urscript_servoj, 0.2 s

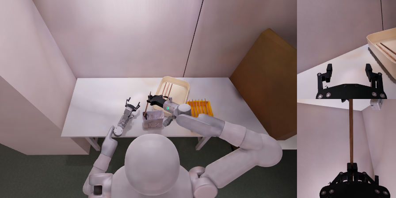R joints 147 48 -121 -120 -32 -16 23, 450 -16 398, 67 60 -43, -58 79 20, 3. L joints -13 23 26 -94 -11 2 -1, 588 97 137, 90 -43 8, -39 -88 -26, 69. Camera -81 16 1206, 54 -2 -84, -4 -100 0
servoj([2.5588, 0.8327, -2.1044, -2.0967, -0.5567, -0.2786, 0.4030]) # right
rq_move(242) # right
servoj([-0.2241, 0.4092, 0.4455, -1.6410, -0.1949, 0.0298, -0.0247]) # left
rq_move(0) # left

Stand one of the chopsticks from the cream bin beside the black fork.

servoj([2.5394, 0.8357, -2.0784, -2.0901, -0.6359, -0.3330, 0.3683]) # right
rq_move(255) # right
